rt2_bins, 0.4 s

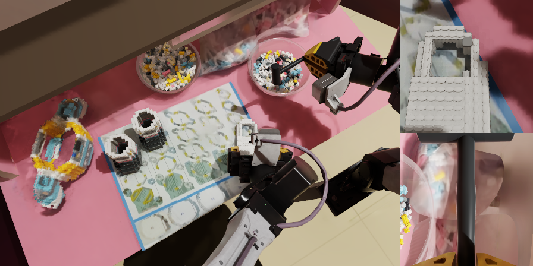R 291 -285 182, 81 44 -39, 39 10 92, 10. L 189 -112 47, 63 -39 -67, -51 -86 2, 87. Camera 123 84 728, 25 -14 -96, -50 -87 0

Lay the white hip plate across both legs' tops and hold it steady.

0 128 128 128 128 128 128 255 131 127 120 129 128 128 19
